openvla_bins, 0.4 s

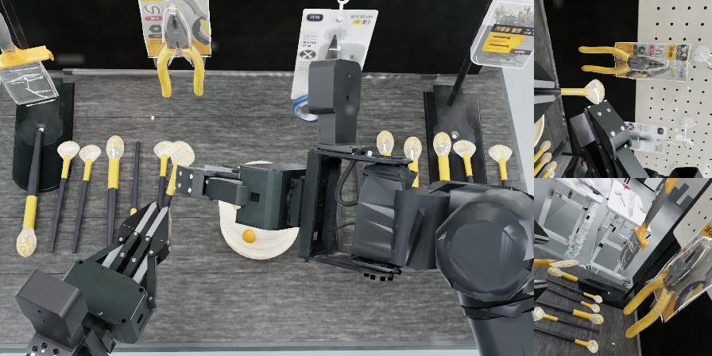R -67 2 722, -80 -14 58, 59 -4 81, 33. L -117 47 741, 42 -77 48, 91 36 -21, 7. Camera 875, 3 -47 -88

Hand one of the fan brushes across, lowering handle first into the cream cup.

103 136 141 125 127 129 56 127 128 128 128 128 128 0
